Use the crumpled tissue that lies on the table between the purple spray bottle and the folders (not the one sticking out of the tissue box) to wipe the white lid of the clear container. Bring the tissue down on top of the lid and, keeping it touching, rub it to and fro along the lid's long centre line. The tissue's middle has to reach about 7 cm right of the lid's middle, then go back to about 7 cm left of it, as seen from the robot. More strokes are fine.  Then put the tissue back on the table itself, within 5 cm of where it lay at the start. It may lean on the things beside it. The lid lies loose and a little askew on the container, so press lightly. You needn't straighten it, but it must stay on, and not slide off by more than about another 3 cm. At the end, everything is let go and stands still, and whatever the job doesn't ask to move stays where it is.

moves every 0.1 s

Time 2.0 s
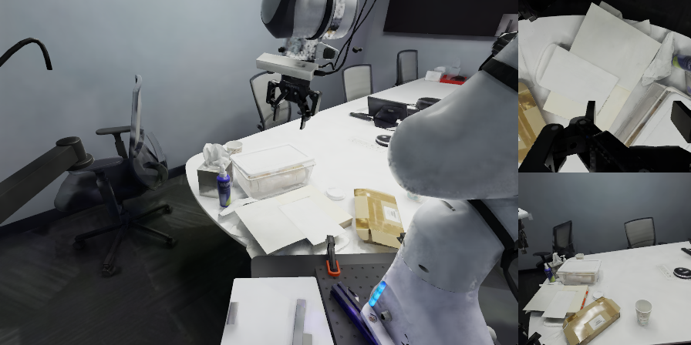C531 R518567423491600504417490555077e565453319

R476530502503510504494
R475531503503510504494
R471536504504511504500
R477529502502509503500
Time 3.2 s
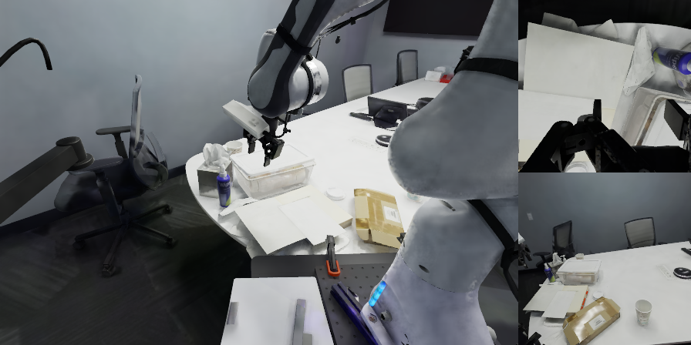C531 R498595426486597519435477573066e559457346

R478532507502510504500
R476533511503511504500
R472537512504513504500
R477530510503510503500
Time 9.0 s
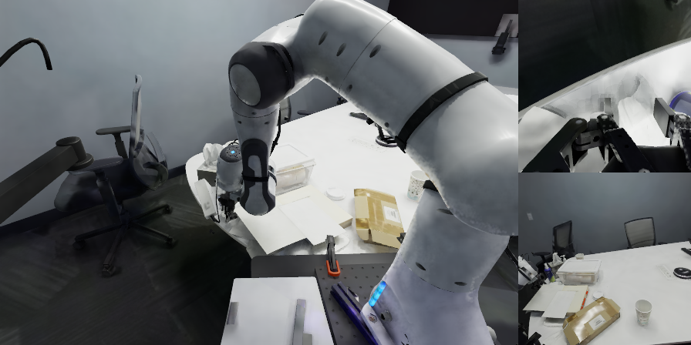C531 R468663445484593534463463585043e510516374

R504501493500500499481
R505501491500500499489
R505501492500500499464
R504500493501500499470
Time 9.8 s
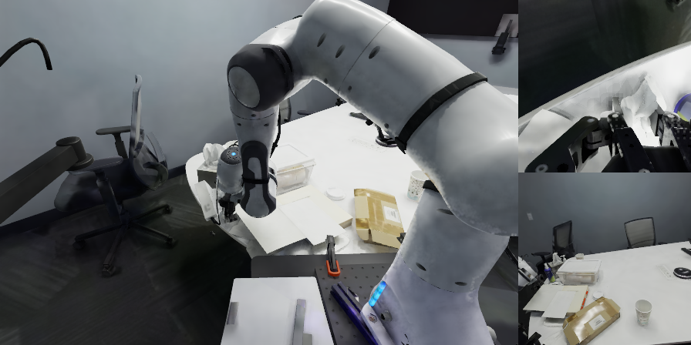C531 R468664443484593534463463585030e510516374

R505498497
R503498497
R502498498
R501498499
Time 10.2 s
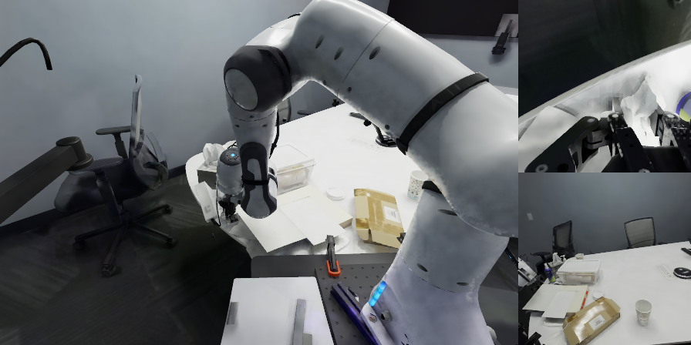C531 R469664442485593534463463585030e508516372

R501498500
hold
hold
hold
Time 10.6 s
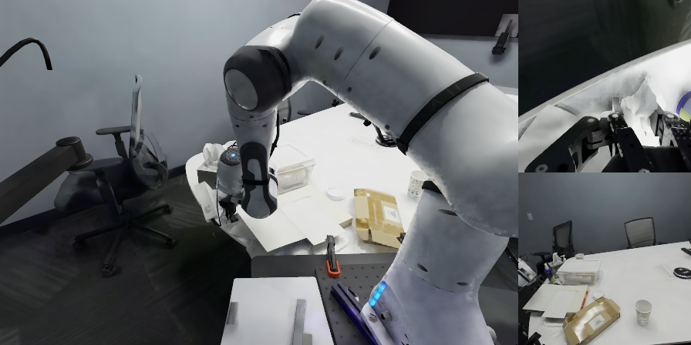C531 R469664442485593534463463585030e508516372

hold
hold
R498497507
R497496514
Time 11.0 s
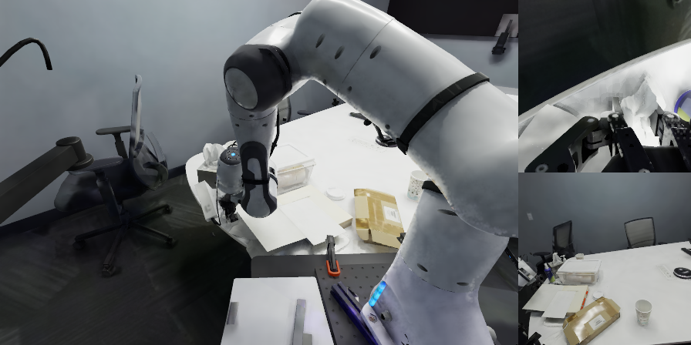C531 R469663443485593535463462585030e509515372

R496494521
R495494527
R497488524
R498483520500497499490
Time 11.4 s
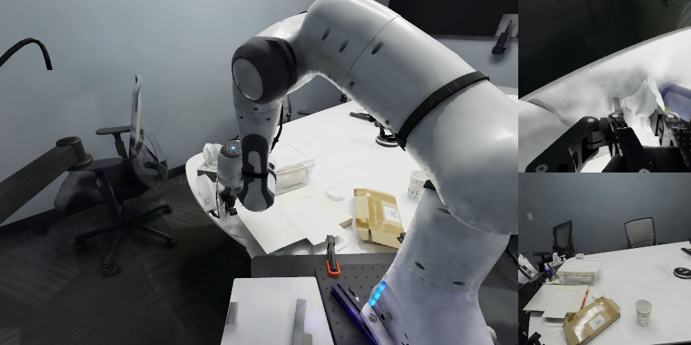C531 R468660449484592535466462586030e512514376

R500476512500497498490
R500470507500496498490
R502461495499497497490
R504454486499497497490
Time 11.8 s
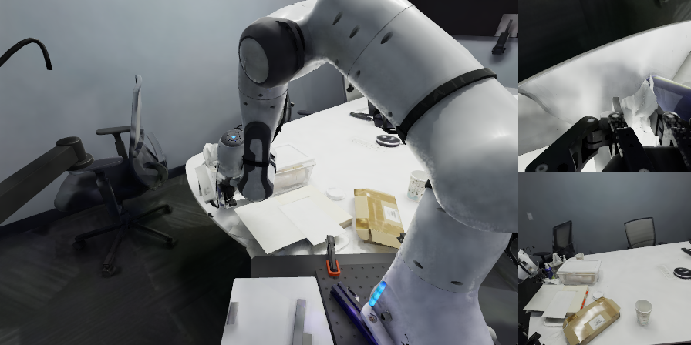C531 R467652451483592535466461586030e516507376

R507444475499497497490e513442476
R510436467499497497490e515435467
R513428467499498496490
R515423469499498496490
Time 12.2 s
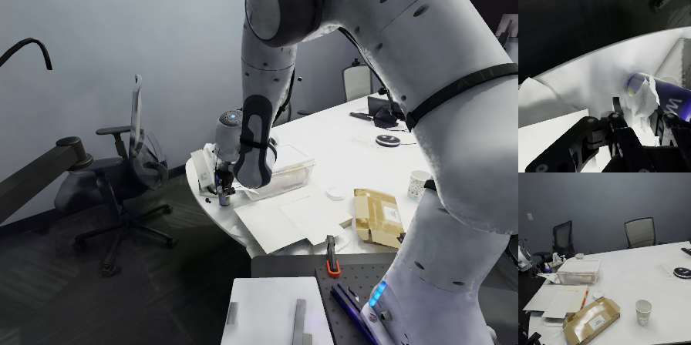C531 R467634444482592535465461585030e520491370

R518418482499498496490
R520416494499499496490
R524423514499498497490
R527432531499498497490
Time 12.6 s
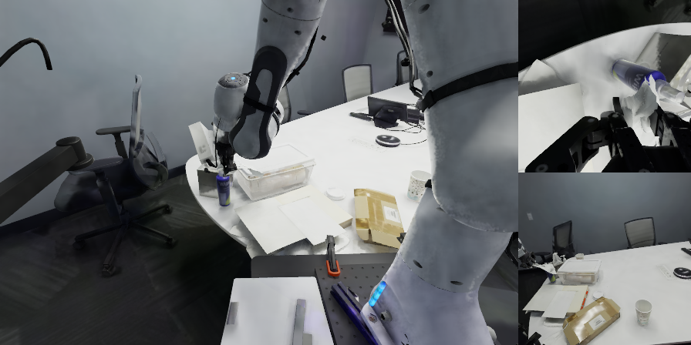C531 R471611444484592535464462585030e533474363

R529455542499497498490
R527475546499496498490
R521491547499496498490
R511499538499496498490
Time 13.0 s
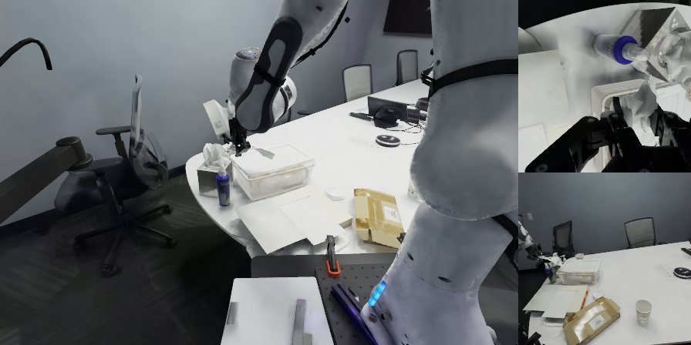C531 R481600455484592535462462584030e545470365

R507503540499496499490
R506506544499496499490
R509507551499496499490
R507508546
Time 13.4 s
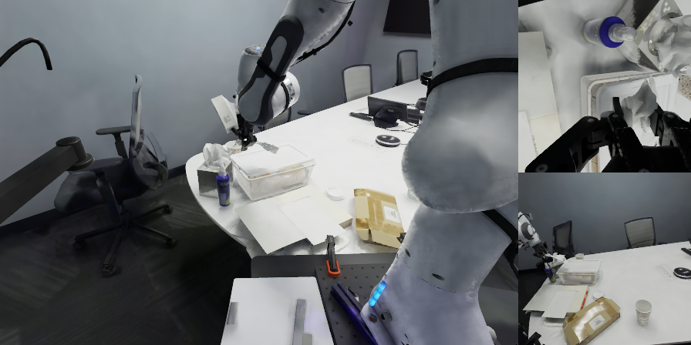C531 R485600465483593534460462583030e548472370

R508508548
R507509550499497499490
R509508554499497500490
R506508547
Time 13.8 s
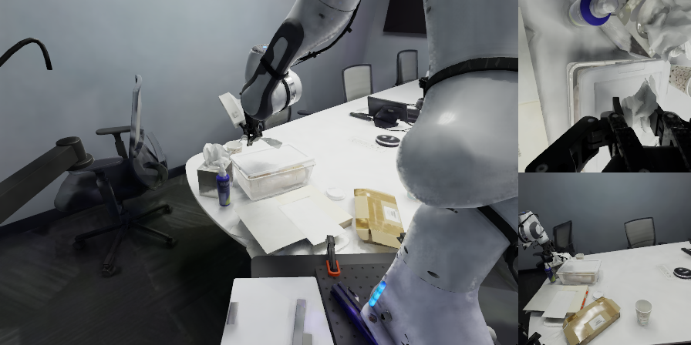C531 R489601476483593534458462583030e550476376

R509513546499497500490
R511519546499497500490
R512522547499497500490
R514530545
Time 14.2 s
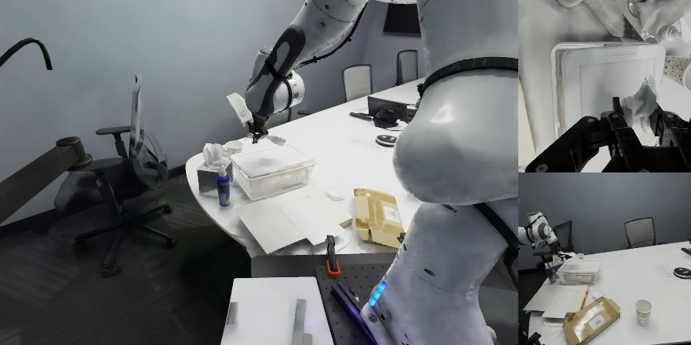C531 R494604486483592534457462582030e553482382

R515536542
R511533533
R509534528
R507532524
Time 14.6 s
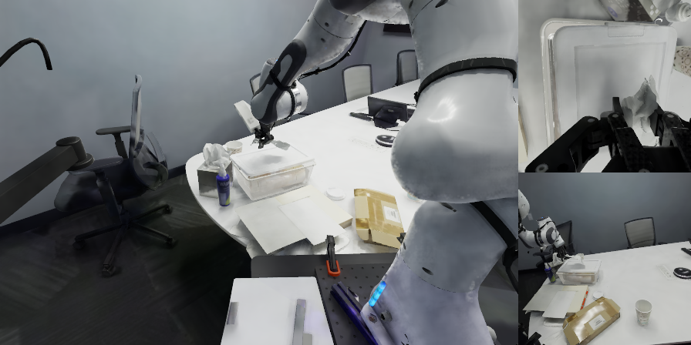C531 R499613493483593533456463582030e554489388

R506530521
R505526520
R504523519
R504520518
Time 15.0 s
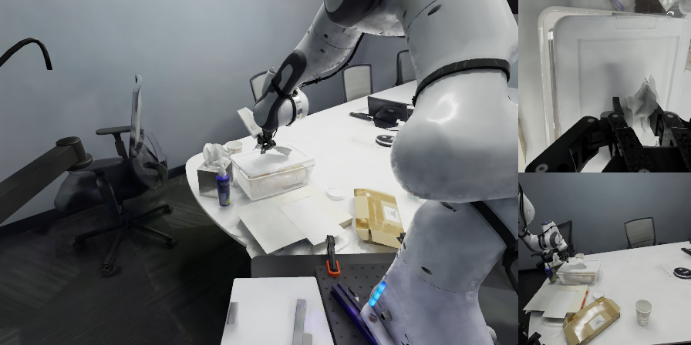C531 R501619494483593532456464582030e555493391

R503517517
R503515516
R503514516
R504514516
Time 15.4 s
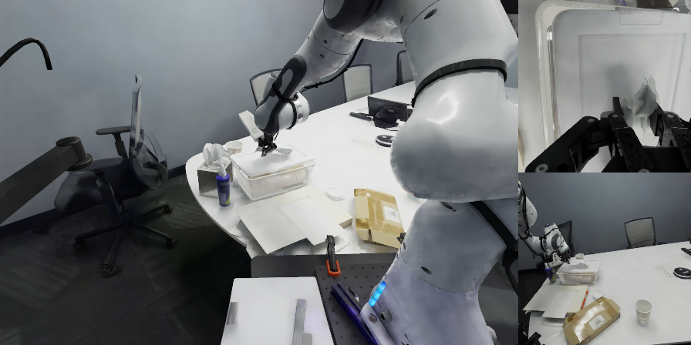C531 R502622495483593532456464582030e555496393

R504515515
R504513515
R503511514
R502508513
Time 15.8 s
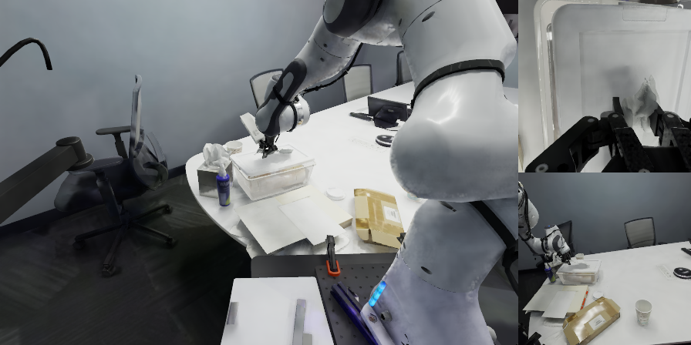C531 R503625496483593532457464582030e555498394

R501506513
R501505512
R501505511
R501505507
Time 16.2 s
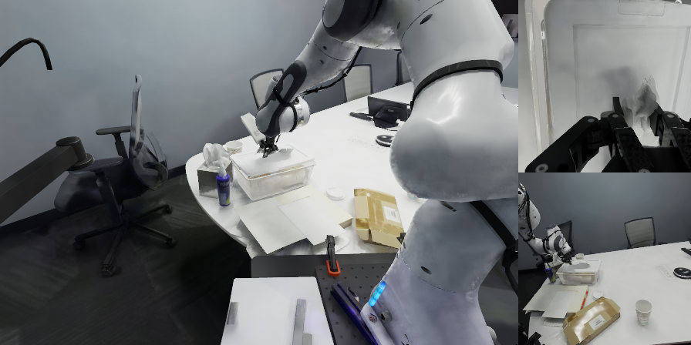C531 R503626499482593533456463582030e555499395

R500503504
R499501501
R498499499
R498498498
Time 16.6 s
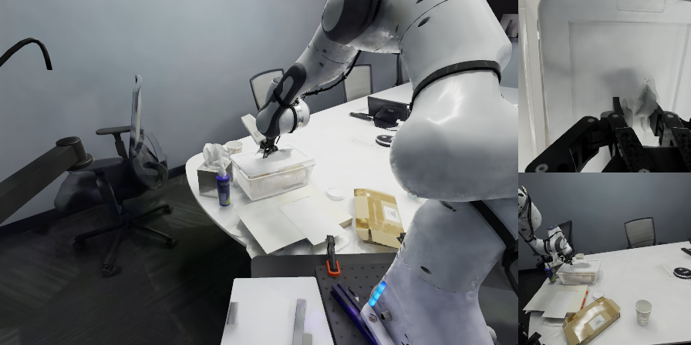C531 R503626500482593533456462581030e556501395

R499498498
R501499498
R502499498
R502499499
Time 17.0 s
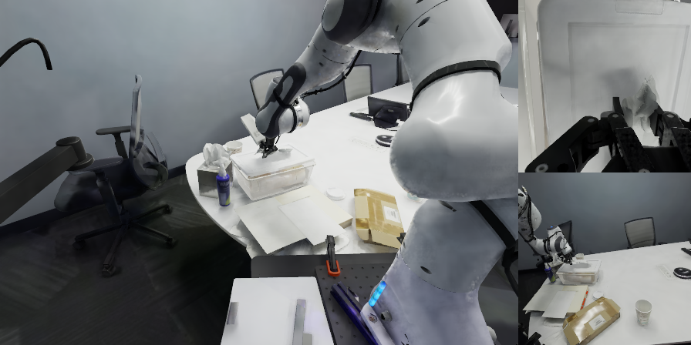C531 R503626500482593533456462581030e556501395

R501499498
R501499498
R500499498
R501499498
R501499498
R501499498
R501499498
R501499498
R501499498
R501499498
R501499498
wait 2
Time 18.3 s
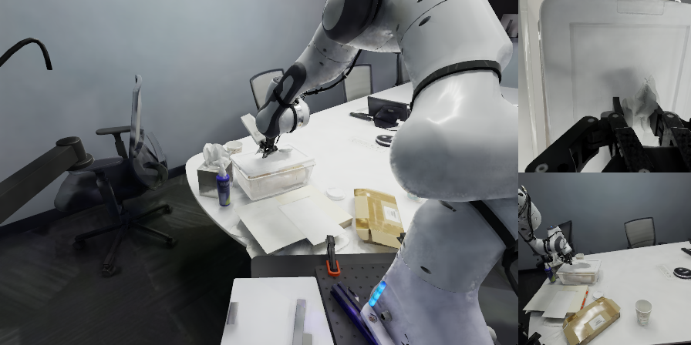C531 R503626499482593533456462581030e556501395

hold
hold
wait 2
R507503504
R514506508
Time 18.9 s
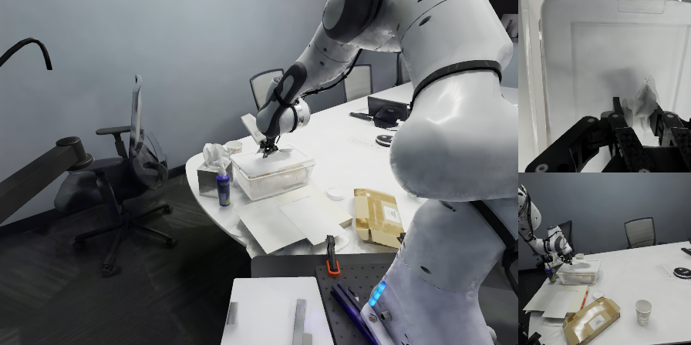C531 R504626499482593533456463582030e556500395

R523508513
R529509517
R531509520
R531509522
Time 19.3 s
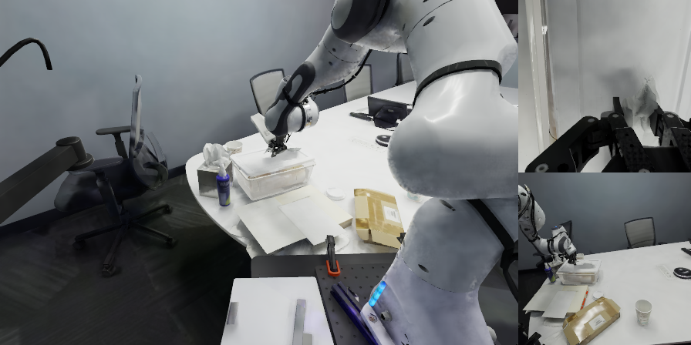C531 R514626503483593533456463582030e561501396

R529509524
R527508525
R521508523
R515509520
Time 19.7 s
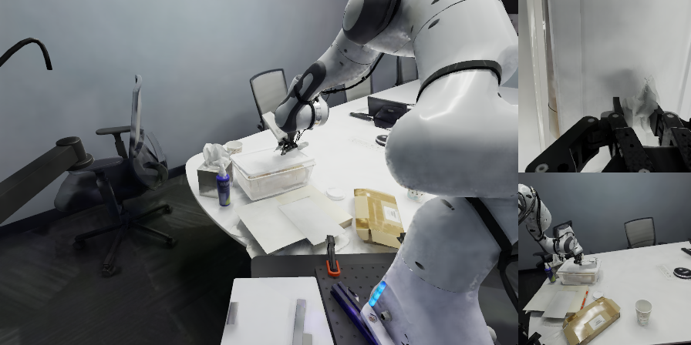C531 R524627507483593533456463582030e567502397

R498508511
R484508503
R469507495
R461506489
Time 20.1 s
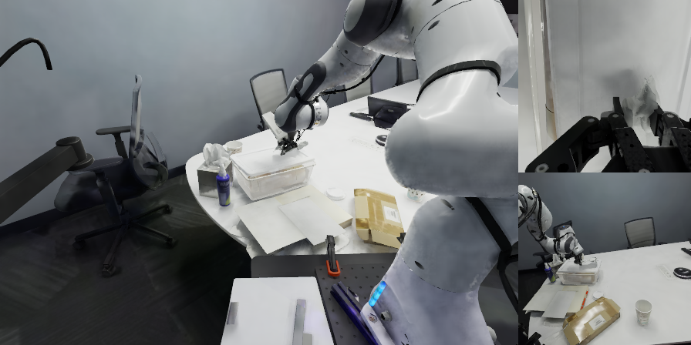C531 R521627507482593533455463581030e567503398

R456506485
R457505482
R460503482
R463500482501503499490
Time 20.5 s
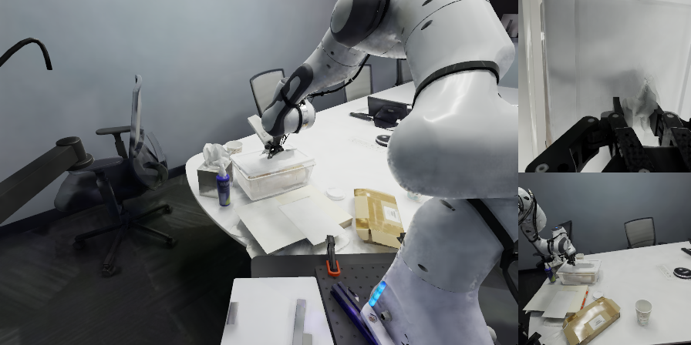C531 R507628501481593531455464581030e560503397

R464498481502503499490
R466497483502502499490
R476497487502502499490
R480498490e477494491
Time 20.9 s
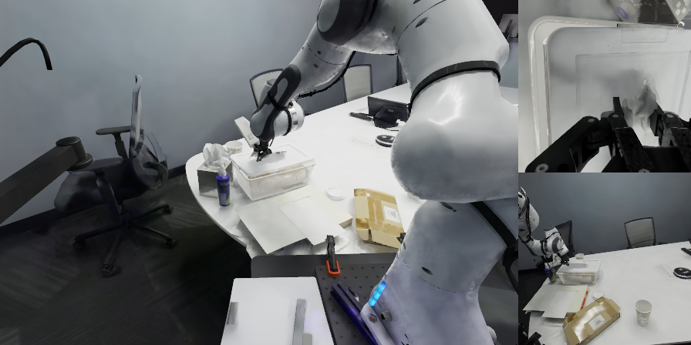C531 R496628495481593531455464582030e553501395

R484498492
R485498493
R485498493
R488498495
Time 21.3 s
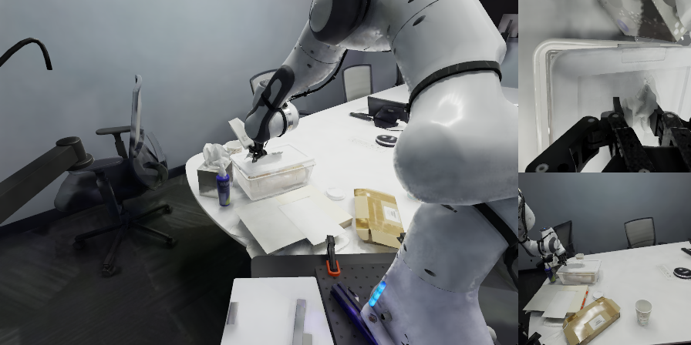C531 R492628492482593531454464581030e549500393

R490499497
R491499497
R490499497
R489499497
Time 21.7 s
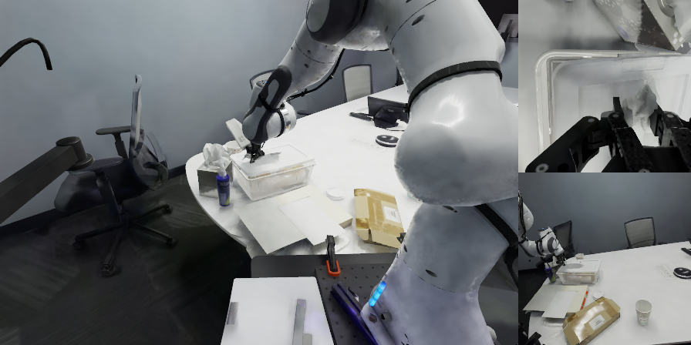C531 R490628491482593532454464581030e547500393

R489498497
R491498498
R494499499
R496499501
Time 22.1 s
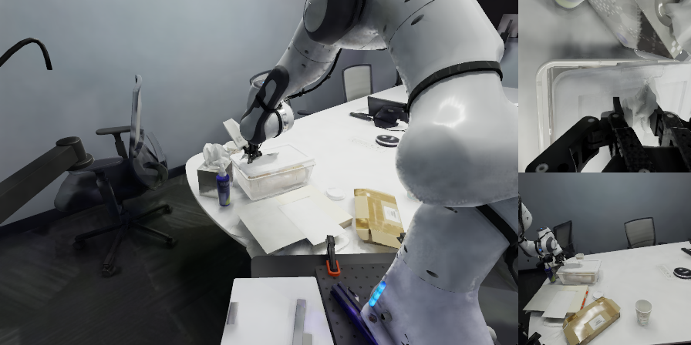C531 R488628490482593532454464581030e546500392

R497499501
R497499502
R497499501
R497499501
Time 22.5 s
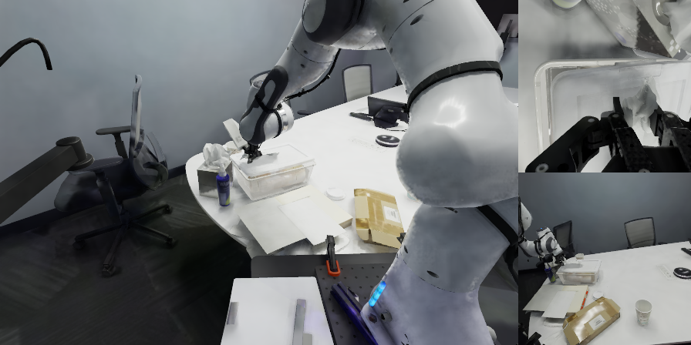C531 R487628490482593532455463582029e545500392

R497500500
hold
hold
hold
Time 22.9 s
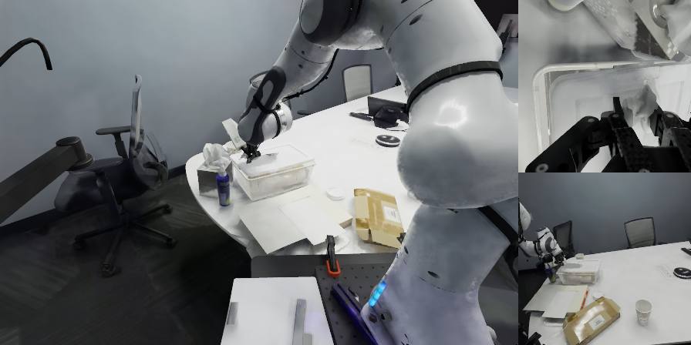C531 R487627490482593533456463582029e544500391

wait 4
R492500496
R484500491
R484493490
R487486490
R496471491
